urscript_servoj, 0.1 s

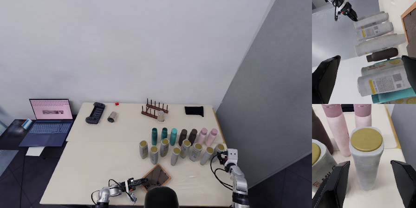R joints -13 -69 -25 6 61 48 12, 341 -389 172, 89 -5 -45, -6 -100 -1, 51. L joints -9 46 7 -6 78 -71 28, 219 75 124, 25 -97 -2, 27 9 -96, 76. Camera -43 44 1009, 69 -4 -72, -4 -100 2
servoj([-0.2339, -1.1990, -0.4280, 0.1120, 1.0636, 0.8428, 0.2153]) # right
rq_move(98) # right
servoj([-0.1563, 0.8058, 0.1153, -0.1019, 1.3634, -1.2401, 0.4956]) # left
rq_move(22) # left

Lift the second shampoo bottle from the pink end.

servoj([-0.0581, -1.3062, -0.6491, 0.0448, 1.1185, 0.9156, 0.3495]) # right
rq_move(91) # right
rq_move(20) # left
